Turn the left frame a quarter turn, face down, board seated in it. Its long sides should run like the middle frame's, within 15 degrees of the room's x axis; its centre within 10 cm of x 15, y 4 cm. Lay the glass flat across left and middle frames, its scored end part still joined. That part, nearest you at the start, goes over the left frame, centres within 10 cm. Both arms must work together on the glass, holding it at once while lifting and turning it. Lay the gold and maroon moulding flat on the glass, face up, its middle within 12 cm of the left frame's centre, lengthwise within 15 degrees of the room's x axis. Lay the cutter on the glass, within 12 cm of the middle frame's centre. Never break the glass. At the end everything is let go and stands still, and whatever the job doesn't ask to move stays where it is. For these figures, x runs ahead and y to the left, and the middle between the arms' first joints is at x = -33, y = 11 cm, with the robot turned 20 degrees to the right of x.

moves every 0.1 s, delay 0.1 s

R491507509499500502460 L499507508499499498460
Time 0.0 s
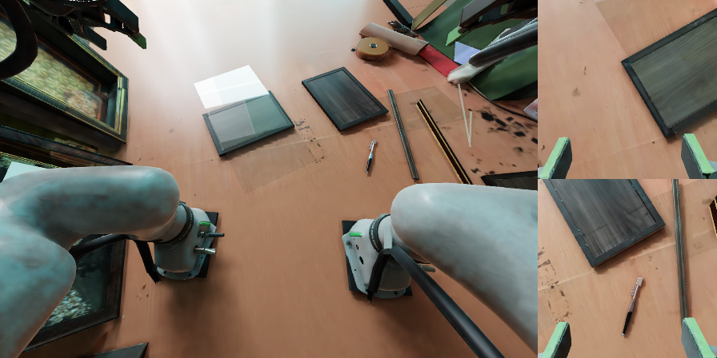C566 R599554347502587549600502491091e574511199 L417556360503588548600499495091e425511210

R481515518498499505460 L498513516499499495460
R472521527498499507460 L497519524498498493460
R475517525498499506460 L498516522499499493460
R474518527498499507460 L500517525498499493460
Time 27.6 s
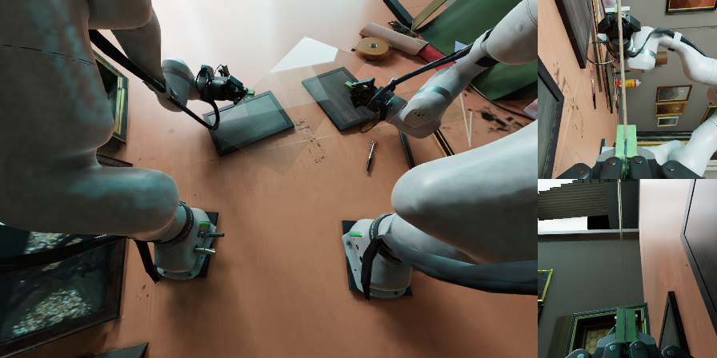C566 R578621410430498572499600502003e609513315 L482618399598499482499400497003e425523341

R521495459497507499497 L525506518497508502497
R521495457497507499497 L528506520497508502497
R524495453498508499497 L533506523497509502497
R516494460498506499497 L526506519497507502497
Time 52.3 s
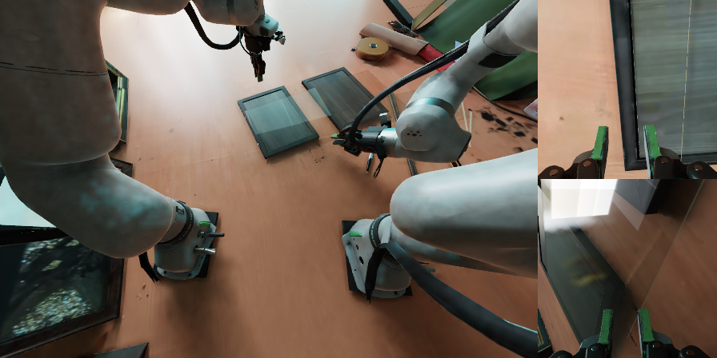C566 R562639357441560555545580461026e585489288 L483626432502600499536498407034e450512328

R520478503492496490507 L449469468
R519482506491495488500 L450469468
R518487506490495487500 L450470468
R518490506489495487500 L451471468
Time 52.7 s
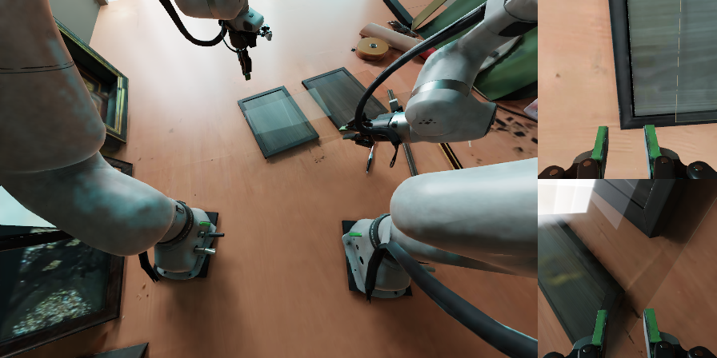C566 R569633359447569549555572458034e581486279 L470619426501600498536498407034e444504321

R518493502488495487500 L451471468
R519495499488495486500 L451471468
R519497497489495486500 L452471469
R519499492489495486500 L452471469
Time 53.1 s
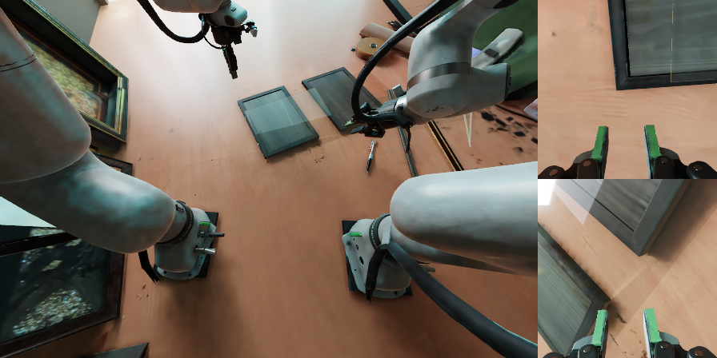C566 R575630362455581538568558455034e579485275 L458613420501600499536498407034e439497314

R519500488489495486500 L452471468
R519501485489495486500 L452472468
R523502478487494484500 L465478473
R527504470486493482500 L478484478
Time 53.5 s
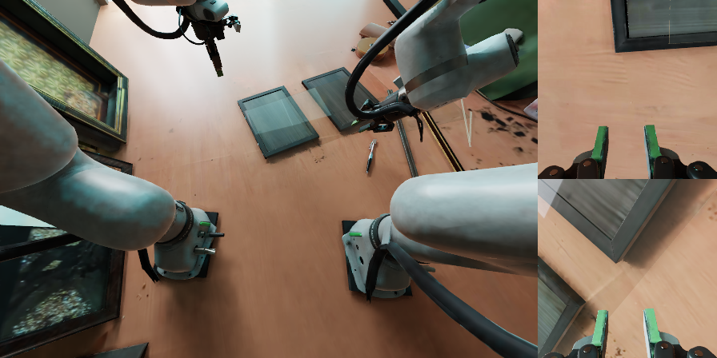C566 R581630362467590527579543455034e578485273 L446607415501600500536500407034e434492307

R530507459485494481500 L488490483
R529509454486495482500 L492493486
R525509455488496485500 L494495490
R521509457490497488500 L496495493
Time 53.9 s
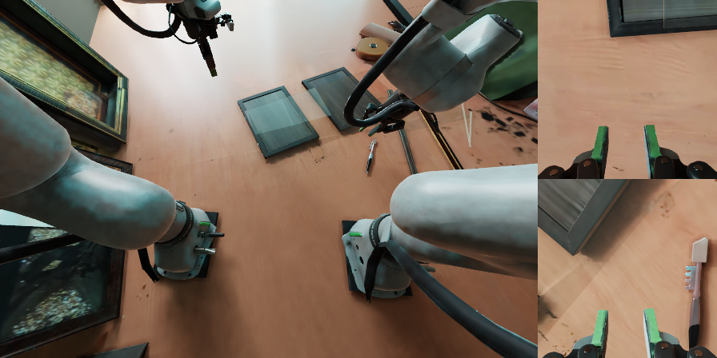C566 R589631355482598513588522458034e577484270 L442604411500600500536500407034e432490303

R518508461492498490500 L498496496
R515508464493498491500 L500498499
R513507467493499492500
R512506470494499493500
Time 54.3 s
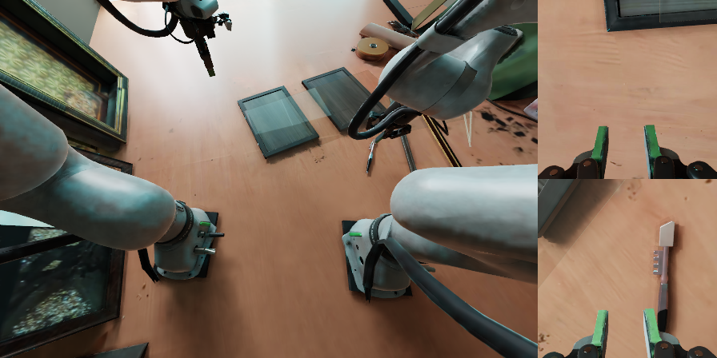C566 R593632349491599507591511460034e576484268 L441603410500600500536500407034e431489301

R511506473494500494500
R511506474495500495500 L500501502
R510506474495500495500 L500501502
R510506474495500495500 L500501502
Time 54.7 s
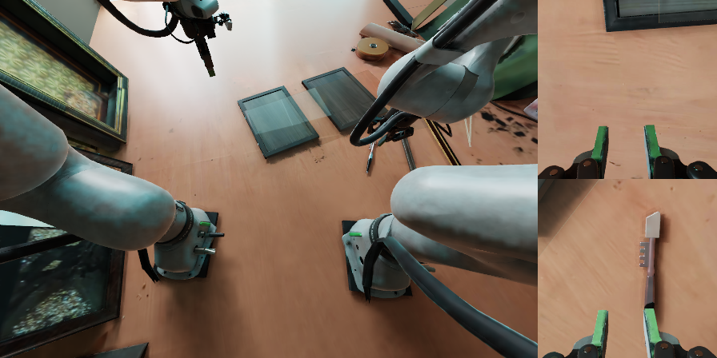C566 R594633345496600504592506461034e575484266 L441603410500600500536500407034e431489300

R509505476495500495500 L500501502
R508504479496500496500 L500501502
R507504481496500497500 L500501502
R507504482496501498500 L500501502
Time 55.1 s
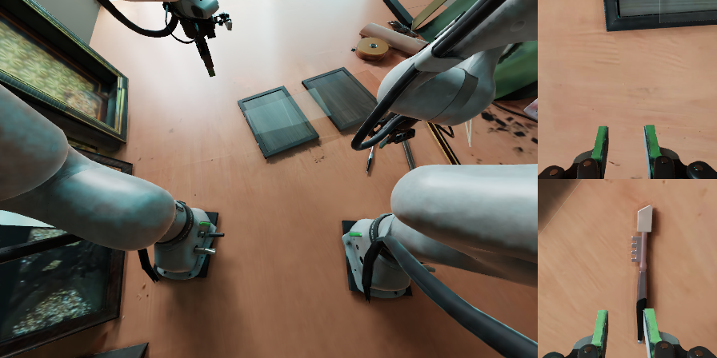C566 R595633344498600503593503462034e574484266 L441603410500600500537500407034e431489301

R506504483496501498500 L500501502
R506504483496501498500 L500501502
R505503485497501499500 L500500502
R503501489 L500500502
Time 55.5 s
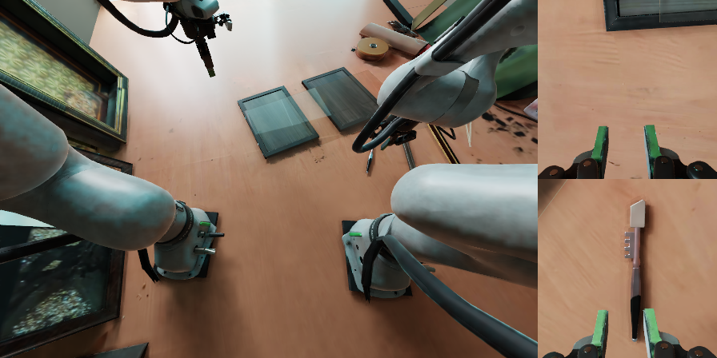C566 R596634341500600502592501462034e573484265 L441603410500600500537500407034e431489301

R501500494
R499499497
hold
hold
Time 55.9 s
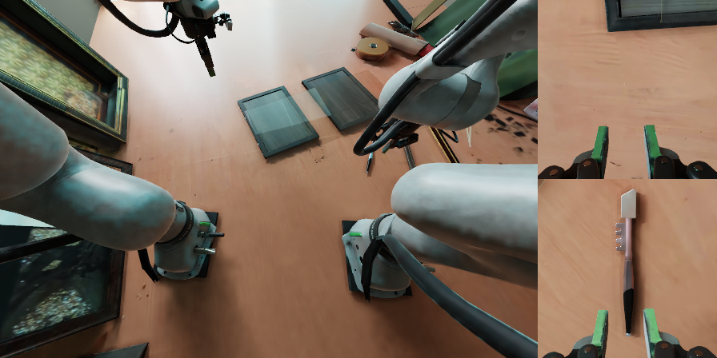C566 R597634339500600500592500461034e573484264 L441603410500600500537500407034e431490301

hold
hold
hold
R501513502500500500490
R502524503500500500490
